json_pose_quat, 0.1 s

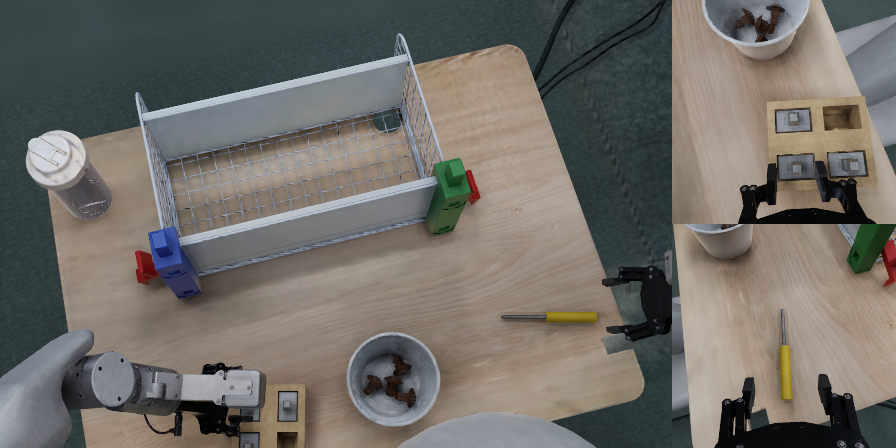R 256 -362 95, 20 75 -63, 97 -26 0, 59. L 260 170 83, -14 -56 -82, -97 25 -1, 36. Camera 110 77 1217, 30 -8 -95, -25 -97 0
{"right": {"position": [0.256, -0.362, 0.095], "rotation": [0.261, -0.717, -0.549, -0.341], "gripper": 0.059}, "left": {"position": [0.260, 0.170, 0.083], "rotation": [0.236, 0.584, -0.754, 0.186], "gripper": 0.036}}

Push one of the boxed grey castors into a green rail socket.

{"right": {"gripper": 0.060}, "left": {"position": [0.255, 0.163, 0.061], "rotation": [0.239, 0.584, -0.754, 0.183], "gripper": 0.029}}
